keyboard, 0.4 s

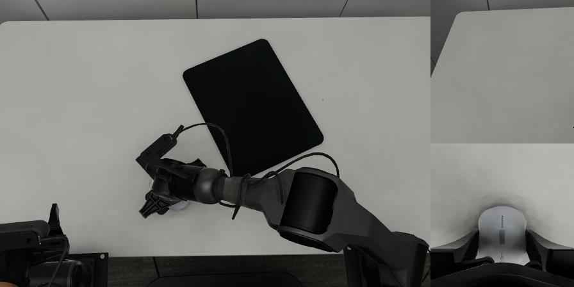R -97 926 191, -9 99 11, -73 1 -68, 59. L -313 672 98, -15 50 85, 99 11 11, 100. Camera 943, 0 95 31, 100 0 0

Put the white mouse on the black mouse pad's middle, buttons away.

R> r8 w1 x7
